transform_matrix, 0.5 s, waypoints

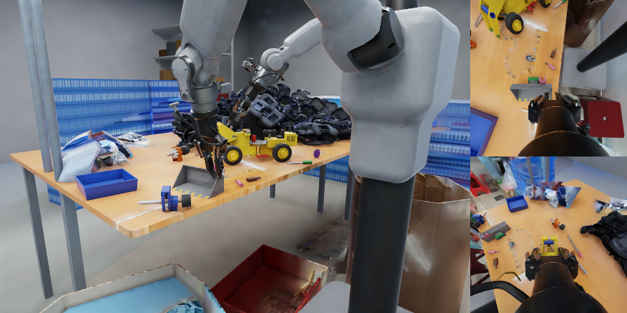R 568 14 145, 32 47 -82, 83 -56 1, 71. L 327 314 56, 4 -23 -97, -99 -15 -1, 21. Camera -249 853 295, 67 -71 -23, -73 -68 0
right matrix: 0.452 0.832 0.322 0.568 0.684 -0.555 0.474 0.014 0.573 0.005 -0.820 0.145; gripper: 0.071
left matrix: 0.140 -0.989 0.040 0.327 -0.961 -0.145 -0.234 0.314 0.237 -0.006 -0.971 0.056; gripper: 0.021

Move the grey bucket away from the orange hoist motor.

right matrix: 0.452 0.832 0.322 0.568 0.684 -0.555 0.473 0.014 0.572 0.007 -0.820 0.144
left matrix: 0.142 -0.989 0.032 0.328 -0.957 -0.146 -0.252 0.308 0.254 0.005 -0.967 0.026
